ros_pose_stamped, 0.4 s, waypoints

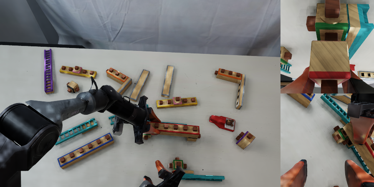R 159 -40 89, 79 31 -53, 59 -57 56, 44. L 315 -47 71, -4 -71 -71, 100 -6 0, 31. Camera -7 -9 758, 55 3 -83, 5 -100 0
right_pose: {position: {x: 0.1588, y: -0.0398, z: 0.0895}, orientation: {x: 0.747, y: 0.453, z: 0.479, w: 0.086}}
right_gripper: {position: 0.0443}
left_pose: {position: {x: 0.3151, y: -0.0469, z: 0.0705}, orientation: {x: 0.672, y: 0.634, z: -0.279, w: 0.262}}
left_gripper: {position: 0.0313}

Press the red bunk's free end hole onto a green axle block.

right_pose: {position: {x: 0.1588, y: -0.0400, z: 0.0891}, orientation: {x: 0.749, y: 0.453, z: 0.477, w: 0.083}}
right_gripper: {position: 0.0450}
left_pose: {position: {x: 0.3148, y: -0.0470, z: 0.0684}, orientation: {x: 0.672, y: 0.635, z: -0.274, w: 0.265}}
left_gripper: {position: 0.0000}
